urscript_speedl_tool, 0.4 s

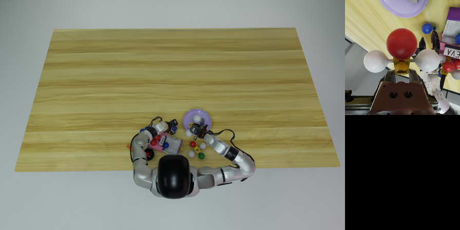R 97 978 301, -49 61 62, -48 40 -78, 22. L -24 1178 351, 35 91 22, -52 0 85, 57. Camera 1230, -2 93 36, 100 2 0

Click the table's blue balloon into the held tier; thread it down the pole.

speedl(in_tool([0.000, 0.000, 0.000, 0.00, 0.00, 0.00]), a=5) # right
rq_move(255) # right
speedl(in_tool([-0.001, -0.002, -0.001, 0.00, 0.00, 0.00]), a=5) # left
rq_move(71) # left
